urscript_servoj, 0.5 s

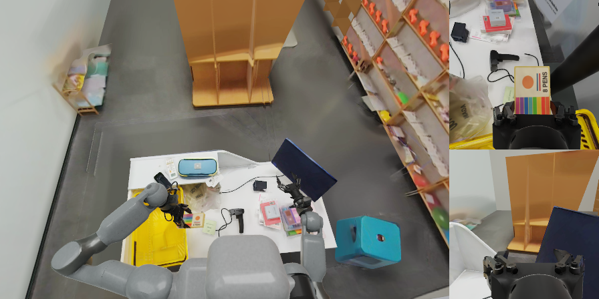R joints -82 66 51 108 23 -19 -25, 528 -336 282, 92 25 -29, 26 -97 -2, 89. L joints -2 -16 43 -119 -22 36 74, 278 181 312, -20 -43 -88, -98 9 18, 70. Camera 50 -5 1488, 47 0 -88, -2 -100 -2
servoj([-1.4321, 1.1477, 0.8834, 1.8782, 0.3948, -0.3389, -0.4450]) # right
rq_move(0) # right
servoj([-0.0322, -0.2841, 0.7574, -2.0819, -0.3901, 0.6340, 1.2896]) # left
rq_move(56) # left

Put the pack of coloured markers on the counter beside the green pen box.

servoj([0.1466, -0.4696, 0.9331, -2.1010, -0.6156, 0.7267, 0.6976]) # left
rq_move(172) # left
